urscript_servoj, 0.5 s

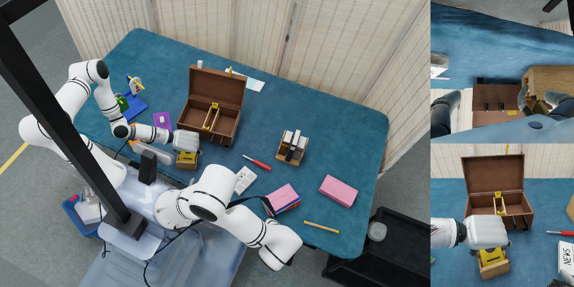R joints 1 -104 31 -58 -12 -73 -238, 213 -108 63, 81 30 -50, -35 94 0, 98, tips -5 68 144, -12 154 151, -15 87 76, -34 78 72, -51 80 66. L joints -69 -94 11 -97 59 52 61, 304 25 39, 0 -1 -100, 35 -94 1, 63, tips 5 81 136, 19 137 151, 21 87 84, 37 78 73, 54 80 67. Camera -237 -341 1155, 48 22 -85, 42 -91 1
servoj([0.0251, -1.8118, 0.5407, -1.0095, -0.2101, -1.2756, -4.1597]) # right
rq_move(15) # right
set_thumb([-0.005, 0.068, 0.144]) # right
set_index([-0.012, 0.154, 0.151]) # right
set_middle([-0.015, 0.087, 0.076]) # right
set_ring([-0.034, 0.078, 0.072]) # right
set_little([-0.051, 0.080, 0.066]) # right
servoj([-1.2036, -1.6359, 0.1842, -1.6979, 1.0300, 0.9102, 1.0560]) # left
rq_move(99) # left
set_thumb([0.005, 0.081, 0.136]) # left
set_index([0.019, 0.137, 0.151]) # left
set_middle([0.021, 0.087, 0.084]) # left
set_ring([0.037, 0.078, 0.073]) # left
set_little([0.054, 0.080, 0.067]) # left

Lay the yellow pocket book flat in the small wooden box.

rq_move(0) # right
set_thumb([-0.005, 0.069, 0.144]) # right
set_index([-0.012, 0.154, 0.152]) # right
set_ring([-0.034, 0.079, 0.072]) # right
servoj([-1.1850, -1.6830, 0.1936, -1.6331, 1.0516, 0.9034, 1.0354]) # left
rq_move(217) # left
